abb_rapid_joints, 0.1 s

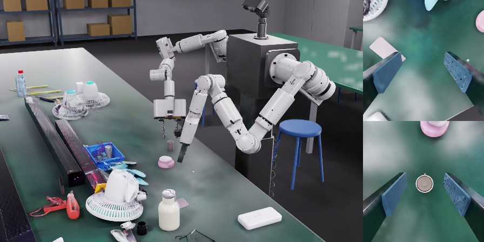R joints -26 48 8 -105 75 55 -12, 363 -201 81, 15 49 -86, 95 -30 0, 53. L joints -128 -93 140 -111 -25 120 -34, 449 199 157, 23 -14 -96, -50 -86 0, 63. Camera 991 1675 880, -32 -88 -34, -94 34 0
T_ROB_R: MoveAbsJ [-25.9,48.3,7.7,-105.1,75.1,55.5,-12.0], vmax, fine, tool0;
T_ROB_R: g_MoveTo 53.3;
T_ROB_L: MoveAbsJ [-127.5,-93.0,139.9,-111.0,-25.4,120.4,-34.3], vmax, fine, tool0;
T_ROB_L: g_MoveTo 62.9;

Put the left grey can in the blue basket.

T_ROB_R: MoveAbsJ [-26.9,48.5,7.3,-104.9,73.7,54.7,-11.7], vmax, fine, tool0;
T_ROB_R: g_MoveTo 53.5;
